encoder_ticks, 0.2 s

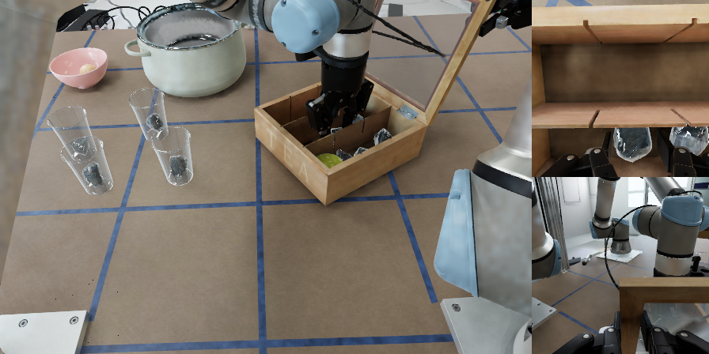R joints 58 -59 80 -40 -65 -172, 463 -367 239, -50 82 -29, 86 52 0, 24. L joints -128 -128 -87 -55 90 -69, 454 -155 36, -1 -1 -100, 51 -86 0, 52. Camera -146 -13 534, 70 0 -71, -3 -100 -3
2705,1377,2953,1598,1312,92,24,589,594,1058,1422,3069,1260,52

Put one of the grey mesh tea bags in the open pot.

2705,1377,2953,1598,1312,92,0,590,585,1050,1439,3069,1261,11
